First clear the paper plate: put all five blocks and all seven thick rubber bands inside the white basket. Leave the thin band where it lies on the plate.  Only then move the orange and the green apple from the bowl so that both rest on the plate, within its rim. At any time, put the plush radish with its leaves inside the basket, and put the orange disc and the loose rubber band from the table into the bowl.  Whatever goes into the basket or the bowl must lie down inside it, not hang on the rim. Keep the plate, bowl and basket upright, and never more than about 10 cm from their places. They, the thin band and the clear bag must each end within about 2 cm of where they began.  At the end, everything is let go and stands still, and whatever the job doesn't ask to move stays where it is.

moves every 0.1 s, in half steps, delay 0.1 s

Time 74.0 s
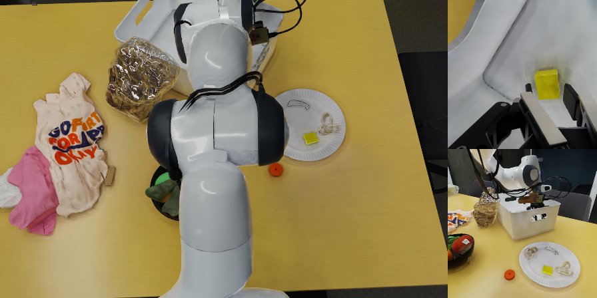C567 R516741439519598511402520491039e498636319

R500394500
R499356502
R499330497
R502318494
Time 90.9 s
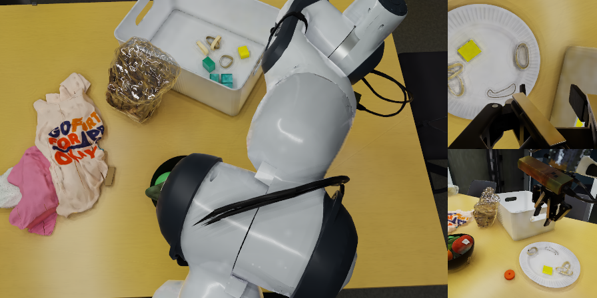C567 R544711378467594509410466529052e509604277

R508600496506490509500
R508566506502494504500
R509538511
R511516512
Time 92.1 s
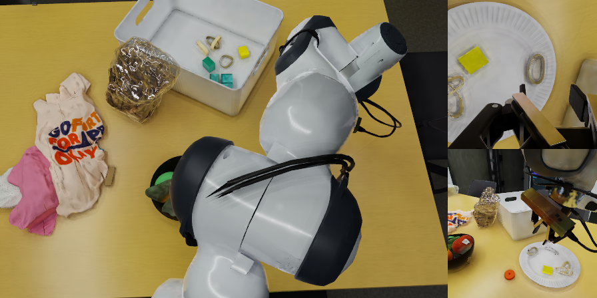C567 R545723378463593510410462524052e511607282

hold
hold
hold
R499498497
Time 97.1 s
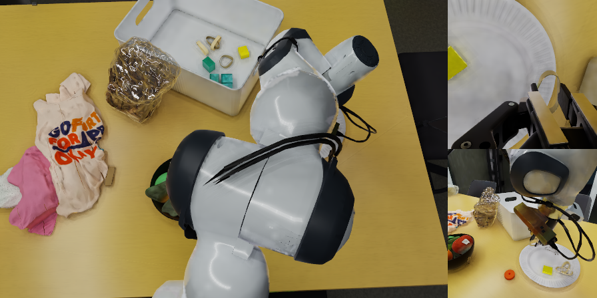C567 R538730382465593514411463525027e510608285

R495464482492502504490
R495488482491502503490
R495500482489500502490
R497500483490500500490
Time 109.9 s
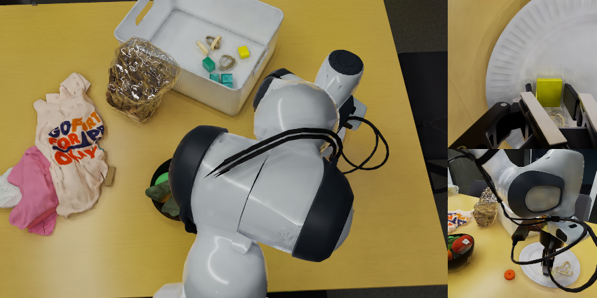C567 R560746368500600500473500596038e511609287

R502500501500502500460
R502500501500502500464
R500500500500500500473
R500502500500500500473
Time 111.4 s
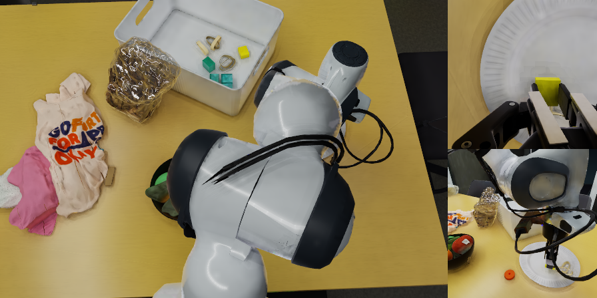C567 R561737371500600502472498596026e510607284

R494426477
R493454475494504498490
R494478477494504498490
R494490477493504500490
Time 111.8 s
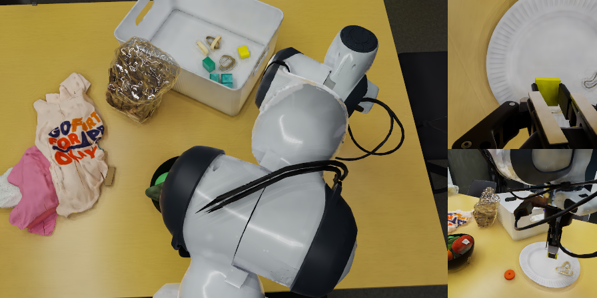C567 R561728370500600503472497596026e509605278

R493494478493502500490
R493494478493502500490
R495492482
R494490488
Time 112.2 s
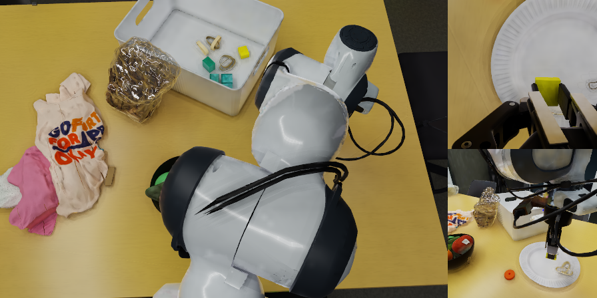C567 R561728368500600500473500596026e509605277

R495492494
R495494497
R495500497
R497502498
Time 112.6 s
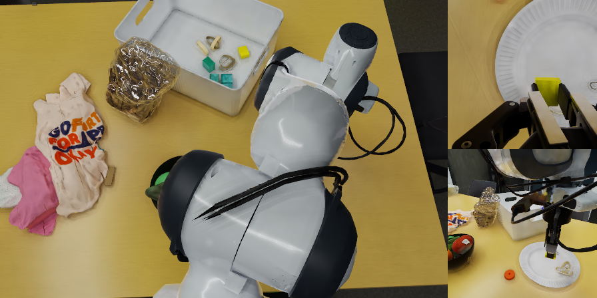C567 R560727368500600500473500596026e509604277

R498504499
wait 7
R499472504
R498444506
R479398520
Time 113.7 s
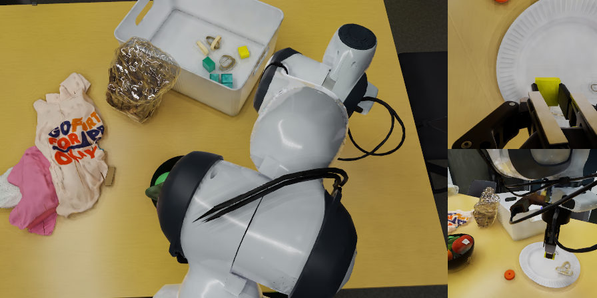C567 R560726368500600500473500596026e508604275

R459364528
R425356552
R396366569
R375400586
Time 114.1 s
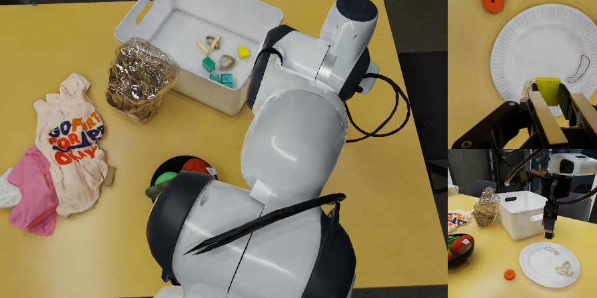C567 R552706374500600502473498596026e506602270

R362432597
R359464605
R359484609493502500490
R360500617492498502490
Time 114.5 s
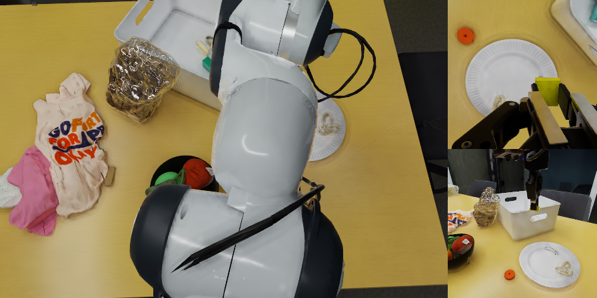C567 R529696387500600503473497596026e503603272

R360508622489496505490
R357510625489488509490
R353512627487484515490
R353526627485478519490
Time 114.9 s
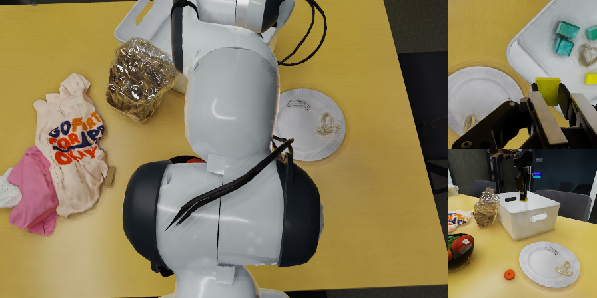C567 R508696402499600500468499595026e499607284

R353538627482474522490
R371580615481470524490
R388618605481466524490
R423656580483466525490
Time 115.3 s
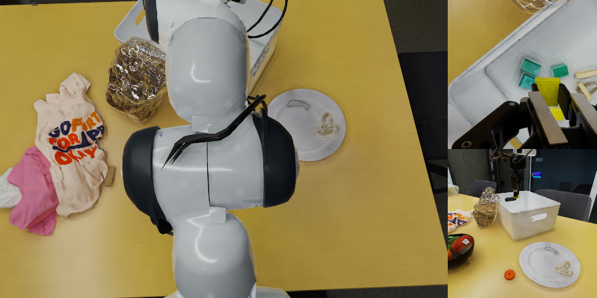C567 R488702415492599493457503590026e496617301

R450680558483466525490
R473672539486470524490
R487654530490474522490
R492618529495482521490
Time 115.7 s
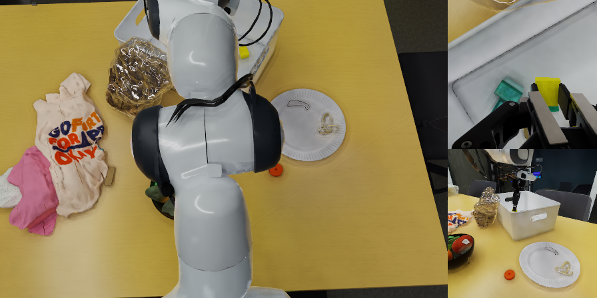C567 R482728419487598482444507583026e495630314

R491592528497486518490
R489564526501490516490
R487550525503492514490
R487534523504494512490
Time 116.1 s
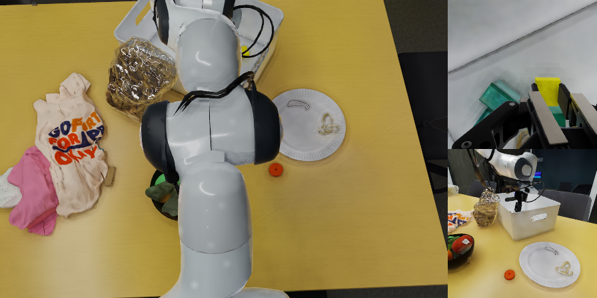C567 R483740420485597479440507579026e496636320

R488522521504496512490
R489514519502498511490
R490510518502498511490
R490512518502498511490
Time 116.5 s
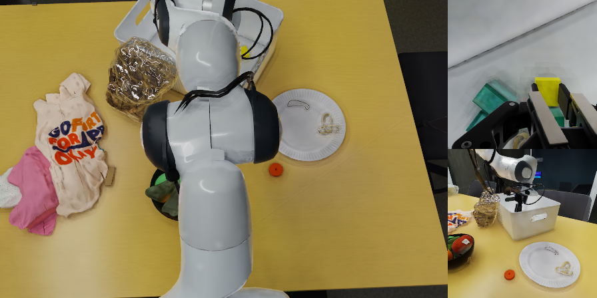C567 R482740421485597480439507579026e496638320

R491512516502498511490
R494514513500498510490
R498510510501498506490
R498506506
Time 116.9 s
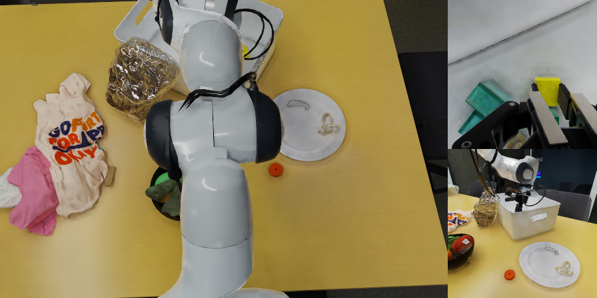C567 R482742422480596480438504579026e497639321

R496500502
R496496499
R497496498
R499496497
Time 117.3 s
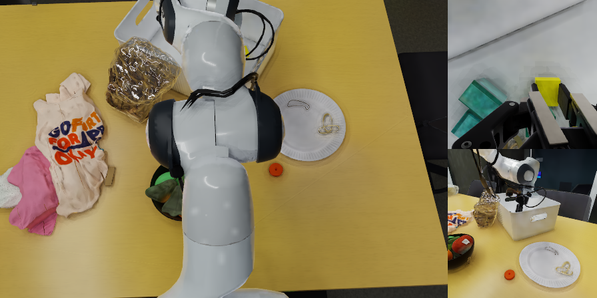C567 R481742423480596480438503578026e497640322

R501498496
R501498496
R501498496
R501498496
R501498496
R501498496
R503498495
R503498495
R503498495
R503498495
R503498495
R501498496
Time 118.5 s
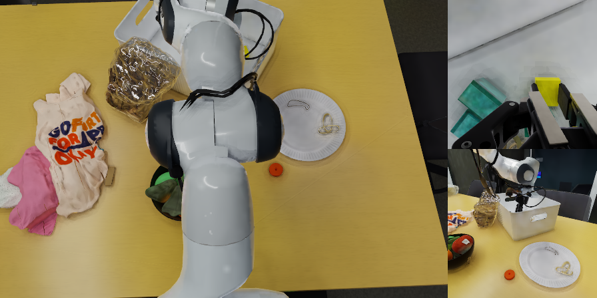C567 R481742423480596480438503578026e497640322

R501498496500502500514
R501500496500500500514
R501500496500500500514
R499500497500500500507
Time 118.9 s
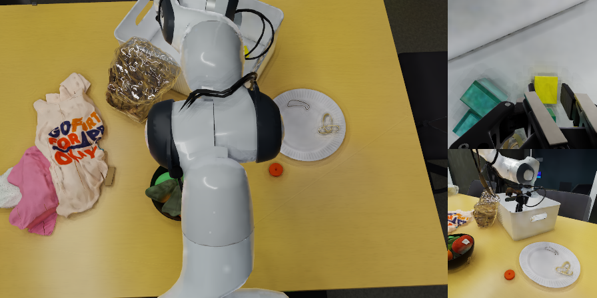C567 R481742423480596480438503578041e497640322

hold
hold
hold
hold
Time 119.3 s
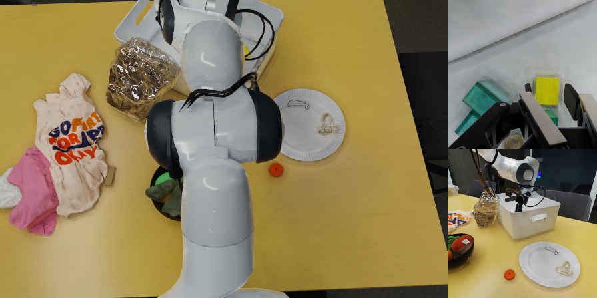C567 R481742422480596480438504578040e497638321

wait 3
R499472504
R499444504
R501394503
R501352498
R512322489
R524310483
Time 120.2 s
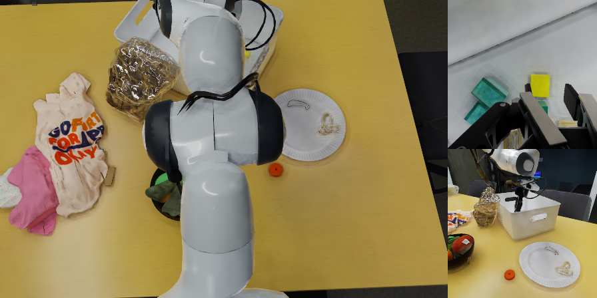C567 R481721423480596482438502578040e498633317

R559330463
R591356446
R627406425494502501500
R650444409494500501500
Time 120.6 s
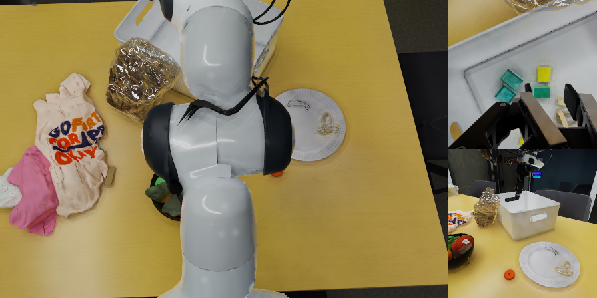C567 R491700418480597483439502579040e500625310

R661480395496488499500
R660498385498480496500
R656504384500462490500
R651504388506450485500
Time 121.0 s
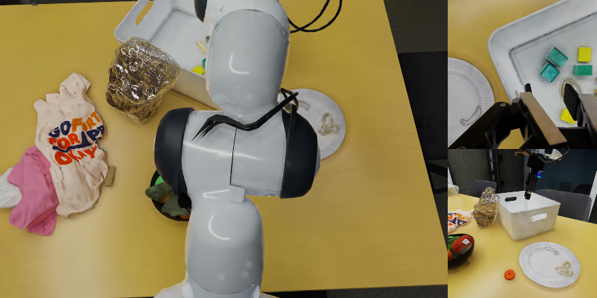C567 R516698405483597480435504576040e505617301

R650502392511436481500
R651500395512428479500
R652504393513422477500
R653508395514420476500
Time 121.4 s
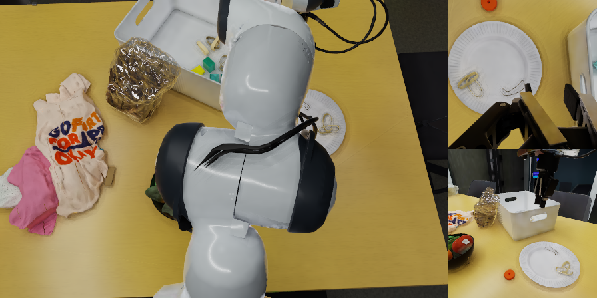C567 R541698390500598482415510552040e507610289

R643538399514420476500
R634564405513422477500
R598596425511430481500
R570618444510438482500
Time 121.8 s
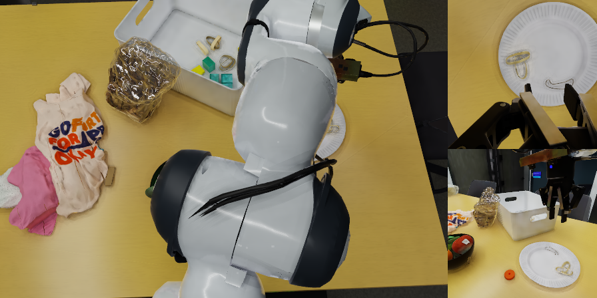C567 R562706377517598492404518520040e507605278

R539612469507452486500
R520598485505462489500
R511558498503476492500
R512526508502484494500
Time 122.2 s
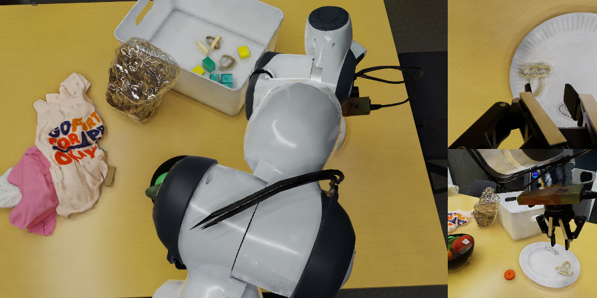C567 R565722371523597499403523503040e508604275

R515506513502490497500
R519496515502492497500
R517496514499494497500
R518496513499494497500
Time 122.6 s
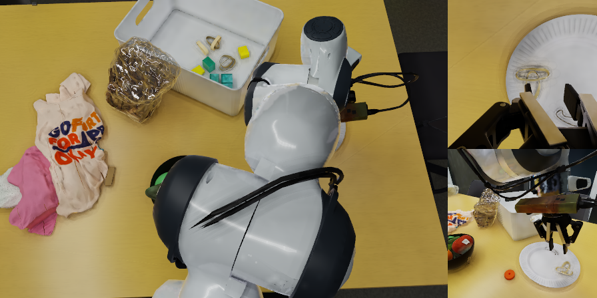C567 R565723372523597500403523500040e508604276

R516496511
R514498512
R509500511
R505502511
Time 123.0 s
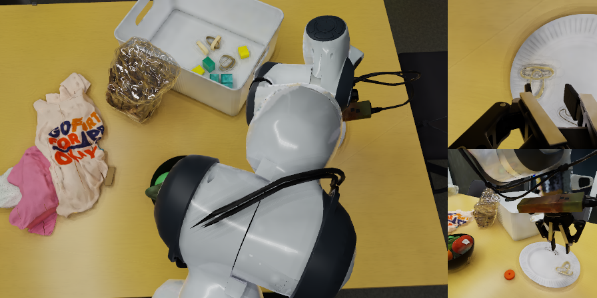C567 R567722372524597501403524499040e508604276

R500504507
R499502504
hold
hold
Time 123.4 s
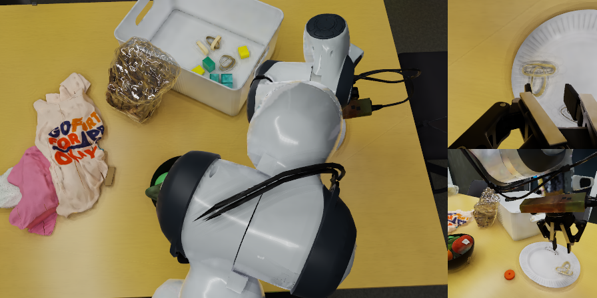C567 R568723373524597500403524498040e509604277

R498498496
R498498496
R498498496
R498498496
R498498496
R498498496
R498498496
R508520496500500500527
R517544497500500500528
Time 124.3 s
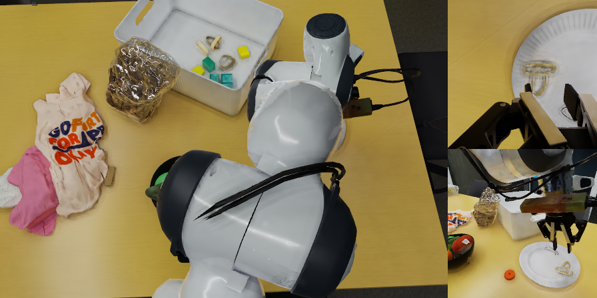C567 R568723373524597500403524498044e509605278

R526572498500500500524
R530596502502500501515
R527598504502500501506
R522590503
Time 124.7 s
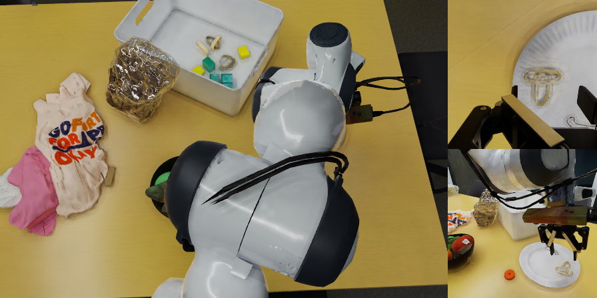C567 R571733373524597499403524499068e511607282

R515570506
R513554506
R510538507
R510530507
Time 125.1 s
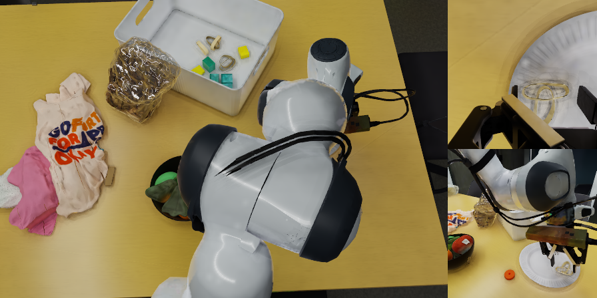C567 R572742372523597499403523499068e513610288

R510518507
R508512506
R507508507
R507506507
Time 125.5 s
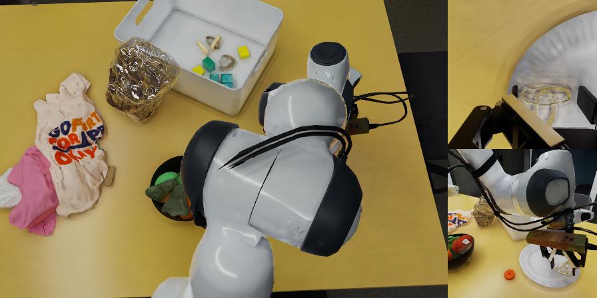C567 R572744372523597499403523499068e514611289

R507506507
R507506507
R507506505
R503506502
R501504503
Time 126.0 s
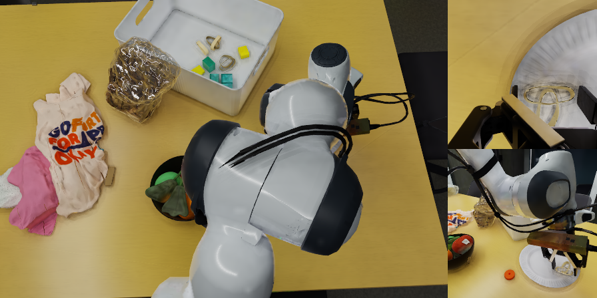C567 R573744373524597500403524499068e514611290

hold
R496498502
R496498502
R497498501
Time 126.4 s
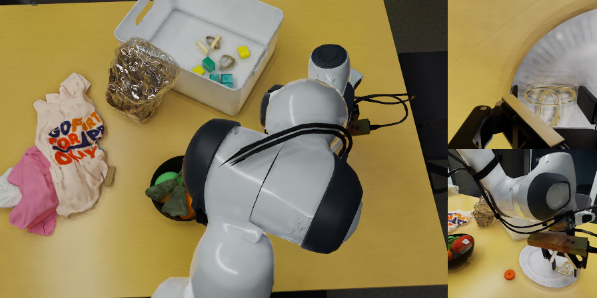C567 R573745373524597500403524499068e514611290

R499498502
hold
hold
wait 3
R498500499500500500460
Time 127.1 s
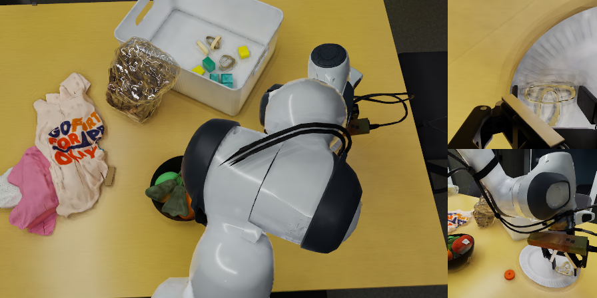C567 R573745373524597501403524499066e514611290

R498498499498500499460
R499498497498500499460
R499500497498500499460
R499500497498500499460
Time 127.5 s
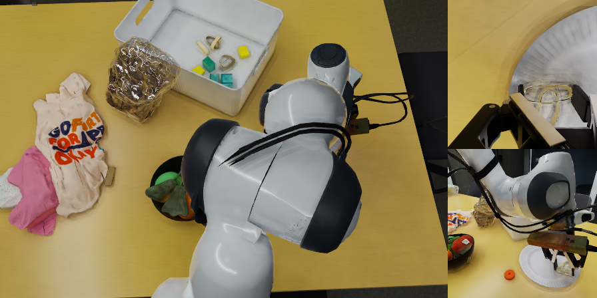C567 R573744374524597501403524499056e514611290

R501500496498500499460
hold
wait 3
R499478494
R500456493
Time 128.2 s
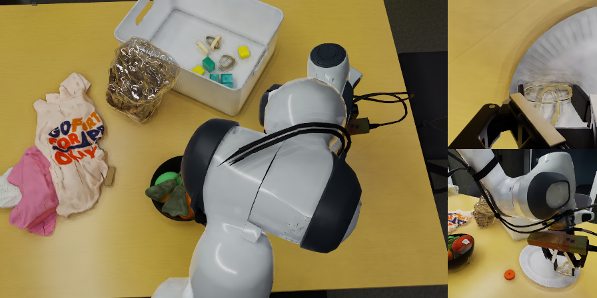C567 R573744373524597500403524498056e514611290

R499424494
R498396496
R498392496
R496398495
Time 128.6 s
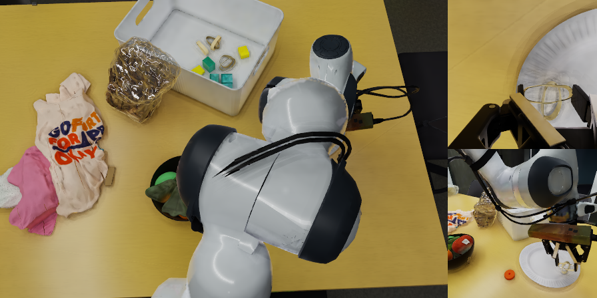C567 R574734373525597500403525500056e512608286

R495432494
R495462494
R493486495
R494496498
